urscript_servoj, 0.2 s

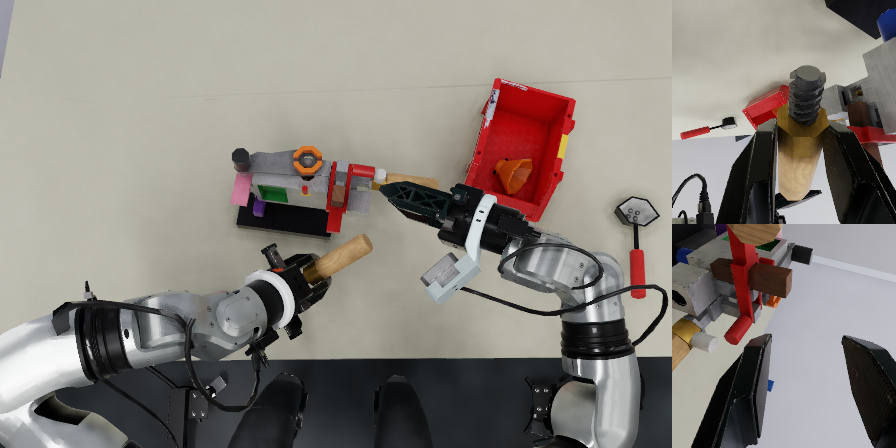R joints -50 -58 18 18 -20 -62 27, 337 -53 210, 31 91 -27, -6 30 95, 41. L joints -102 71 -79 -38 69 -43 -24, 261 24 141, 49 -47 -73, 80 57 17, 24. Camera 137 -6 823, 26 2 -97, 8 -100 0
servoj([-0.8656, -1.0084, 0.3222, 0.3169, -0.3510, -1.0770, 0.4777]) # right
rq_move(128) # right
servoj([-1.7827, 1.2469, -1.3701, -0.6596, 1.2023, -0.7518, -0.4112]) # left
rq_move(180) # left

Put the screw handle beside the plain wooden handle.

servoj([-0.8421, -0.9648, 0.2026, 0.3639, -0.6239, -1.2554, 0.2920]) # right
servoj([-1.7645, 1.2231, -1.3762, -0.6413, 1.2553, -0.7180, -0.4109]) # left
rq_move(224) # left
